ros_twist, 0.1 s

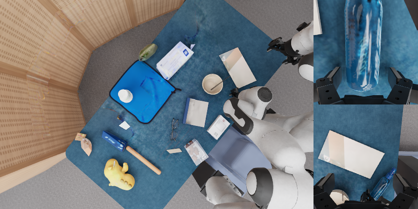R 317 -429 287, 0 0 -100, -100 -2 0, 85. L 265 -218 18, 0 1 -100, -87 49 0, 66. Camera 569 161 1167, 3 -4 -100, -76 -65 0

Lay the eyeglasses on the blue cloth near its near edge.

right_twist: {linear: {x: 0.000, y: 0.000, z: 0.000}, angular: {x: 0.00, y: 0.00, z: 0.00}}
right_gripper: {position: 0.085}
left_twist: {linear: {x: 0.000, y: 0.000, z: 0.000}, angular: {x: 0.00, y: 0.00, z: 0.00}}
left_gripper: {position: 0.067}
